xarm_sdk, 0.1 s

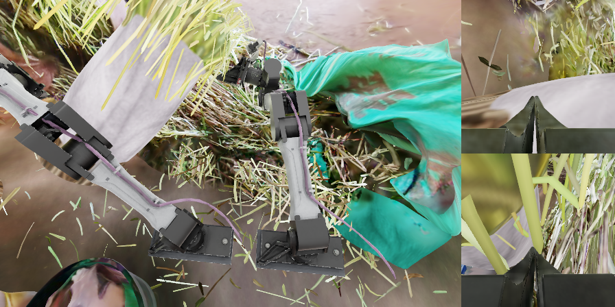R 558 133 176, 24 96 12, 49 -2 -87, 0. L 345 624 300, 65 36 -67, 67 -68 29, 0. Camera -85 2 842, 45 8 -89, 10 -99 -4
right.set_servo_cartesian([558.1, 132.6, 176.1, -82.4, -28.7, -17.7])
right.set_gripper_position(0)
left.set_servo_cartesian([345.1, 623.7, 299.6, 156.6, -43.5, 61.4])
left.set_gripper_position(0)

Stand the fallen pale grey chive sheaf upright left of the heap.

right.set_servo_cartesian([559.2, 131.6, 178.1, -82.3, -28.9, -17.8])
left.set_servo_cartesian([346.9, 623.5, 301.7, 156.3, -44.1, 61.4])
